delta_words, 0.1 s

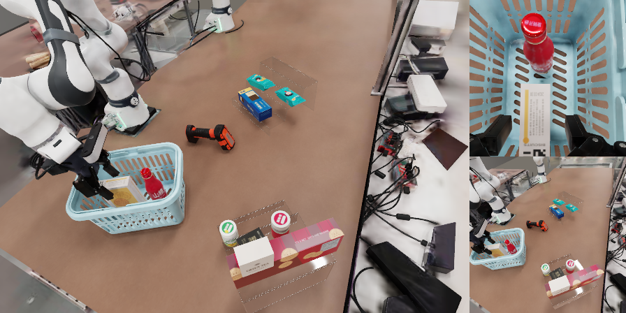R -436 584 438, 23 97 1, 12 -2 -99, 63. Camera 738, -9 75 66, 99 12 0

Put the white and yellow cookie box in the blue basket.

R right 2 up 78 away 4 tipaway 1 cw 1 tipright 1 open 1
